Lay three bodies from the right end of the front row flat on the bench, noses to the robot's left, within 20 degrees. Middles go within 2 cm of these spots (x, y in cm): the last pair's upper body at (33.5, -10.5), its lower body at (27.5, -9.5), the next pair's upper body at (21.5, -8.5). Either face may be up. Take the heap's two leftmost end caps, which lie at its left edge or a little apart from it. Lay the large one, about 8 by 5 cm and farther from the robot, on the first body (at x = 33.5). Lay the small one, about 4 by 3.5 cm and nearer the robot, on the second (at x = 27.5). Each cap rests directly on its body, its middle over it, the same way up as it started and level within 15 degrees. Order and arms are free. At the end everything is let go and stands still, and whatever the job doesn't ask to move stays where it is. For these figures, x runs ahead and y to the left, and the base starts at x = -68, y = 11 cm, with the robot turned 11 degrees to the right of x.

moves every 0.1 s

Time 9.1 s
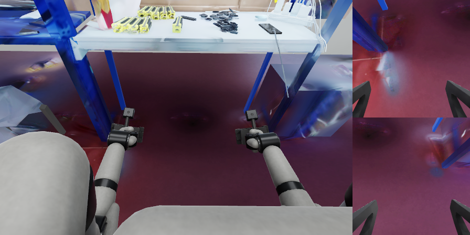C545 R586656381515568572598479500089e574600266 L447655382490569572599516498089e456600266

R500496499 L502496498499502500500
R502491498 L504491498499504500500
R501481495499499500500 L509481493497508500500
R502474492498499500500 L513475488494511500500
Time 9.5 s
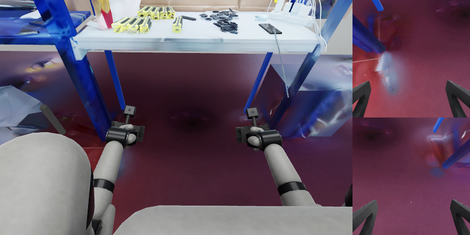C545 R585651380514568572598480501089e575600264 L449650380495571570598516491089e452599265

R502466491498498501500 L516466485493515500500
R501464490498498501500 L517462484492517501500
R503462489498499500495e507500494 L516460483492518502493
R501462488497499501495e506499496 L517458484493518502493
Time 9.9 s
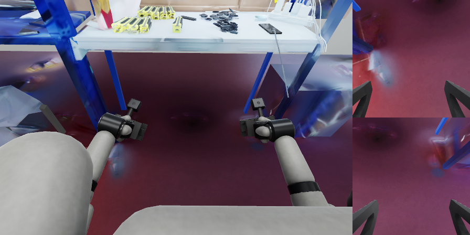C545 R584636377509571570598483504086e578600262 L457637373510579561593514467084e441594263

R501461489497499501495 L516455486494517503494
R502460490498498500500 L517457485493517504500
R501459491498498500500 L518458484493517504500
R501456492499498501500 L516456485493517504500
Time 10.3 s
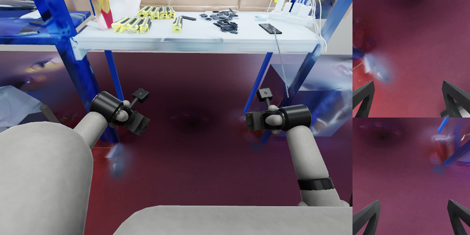C545 R583622372506574567599486507082e581598262 L465622366520585549582513444080e429582267

R501455493499498501495 L516456485493517504494
R501456492499498500495 L516455485494517505494
R500456492499498500495 L516455484494517506494
R500456492499499501500 L516455484494517506500e482438519
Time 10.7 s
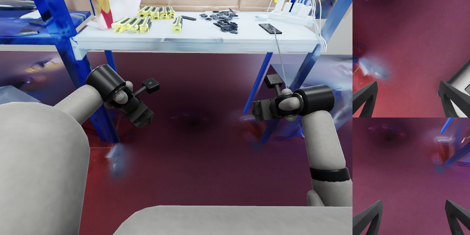C545 R581606368501576565599490511076e585594266 L473607358525591533565510425073e421564274

R500456492499499501500 L515454485495516506500e486434517
R504455492500497500500 L513452487496516507500
R507468494498500498500e514470501 L507467495499510504500
R506467494499499498500 L508465494499509504495
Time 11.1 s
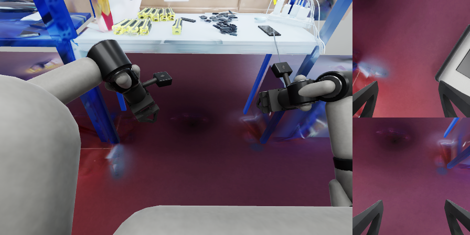C545 R581596366497576565599493514075e593588268 L479597352525594523549508413071e418544279

R502477495498501499500 L503476496499505503495
R502469493497501499500 L510466492497510503500e503440505
R503463491499498500494 L513456490497513506500e505429508
R501469492497500499494 L509460494499510504500
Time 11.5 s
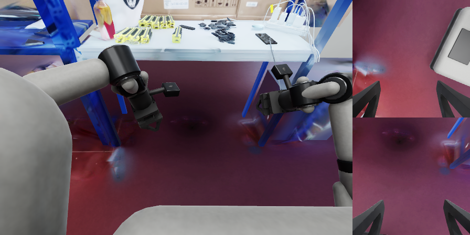C546 R581599363493577564599495516071e595592266 L484602346522597514536505407067e420540280

R504468493499499499500 L510455500502510504500
R500479493496502499500 L506475496499506503500
R502471493499499500500 L514467490498510504495
R501477494497502498500 L509472497500507503495
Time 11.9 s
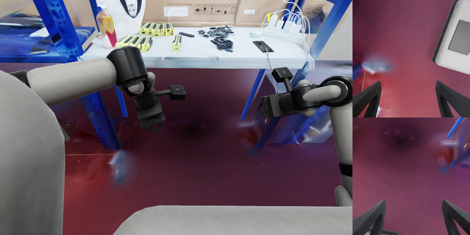C546 R580603363492578562598496517069e595593266 L486604344518598510526505404063e422538282

R501470492499499499500 L513465491498510504500e508451507
R501477493496501499500 L508473497499507503500e506458505
R502470493498499500496 L513463494499510504500
R502477494497501499500 L508472498500507503500
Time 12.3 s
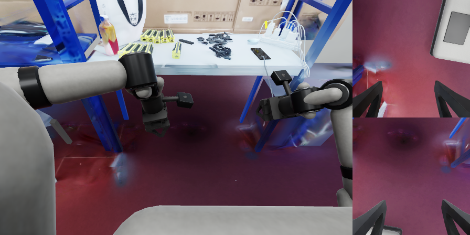C546 R580603361489579561598499520066e597592264 L491605341513599505516503401061e426533284

R502471492499499499500 L513465491499510504500
R502478494497501498500 L508474495500507503500
R501470493499499499500 L513466491499510504495
R501477494497501499500 L508473497500507503495
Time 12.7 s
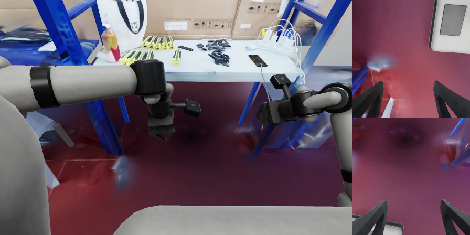C546 R577607360489580559598500519065e594595264 L492609339509600502503502400058e426533289

R501469492497501500500 L514466491499510504500
R501466492499498501500 L514462491500511506500
R502474494497501499500 L511470492499509504500
R501474494497501498500 L512468496501509503500
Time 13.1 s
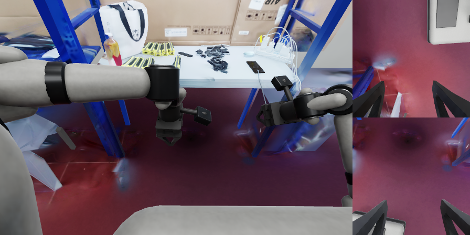C546 R578610356486580558598502520065e595597260 L497611333503600501491501400056e430533290

R500479493497500499495 L507476494500507503500
R502481494498501499495 L507478494499505503500
R503487497 L504483501
R503494498 L501490501
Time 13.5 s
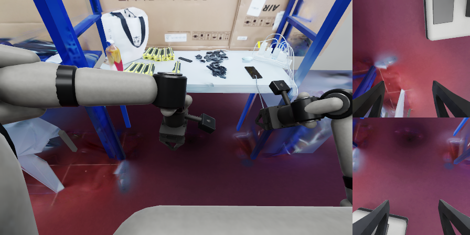C546 R576609354486581556598503520060e593595259 L499610332501600500485500401056e431530292

R504497499 L498496501
R504499499 L499497501
R504499499 L499497501
R504499499 L499497501
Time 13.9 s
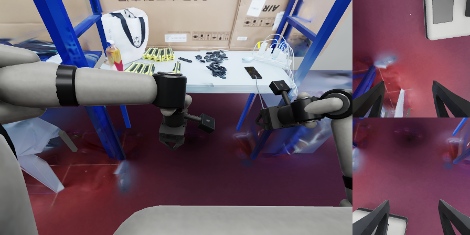C546 R577610354486582556598503520060e593595259 L498611332500600499485500401056e431530292

R503499499 L500498501
R502499499
hold
L500498500
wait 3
B505500501
B510500501
B515500500
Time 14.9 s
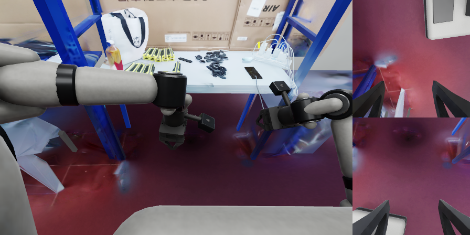C546 R577610354487582556598502519060e593595259 L498610332500600500485500401056e432529293

B518500500
B520500500
B520501500
B520501500
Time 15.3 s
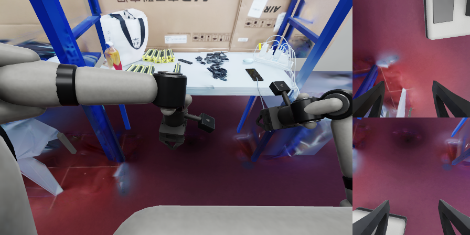C546 R580610354487582556598502519060e596595259 L501611332500600500485500401056e434530292

B519501500
B519501500
B519501500
B519501500
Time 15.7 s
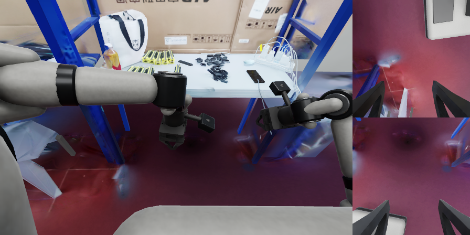C546 R580610354487582556598502519060e596595258 L501611332500600500485500401056e434530292

B519501500
B519501500
B519501500
B520501500
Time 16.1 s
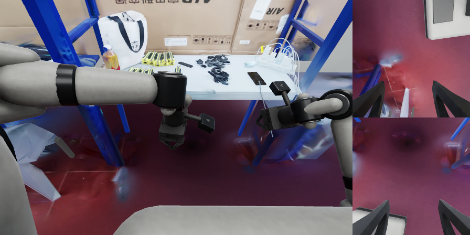C545 R579607359487582556598502520060e596592264 L501608337500600500485500401056e434527297

B520501500
B520501500
B520501500
B519501500
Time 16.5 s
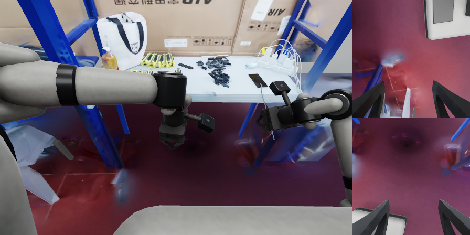C545 R579613356488582556598502519060e595598261 L501614335500600500484500401056e434533295

B519501500
B519501500
B519501500
B519501500
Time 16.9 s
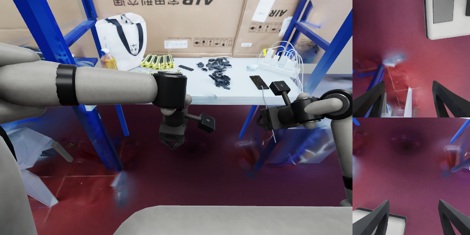C546 R578611353487582556598502520060e594596258 L499611331500600500485500401056e432530291

B519501500
B519501500
B519501500
B520501500
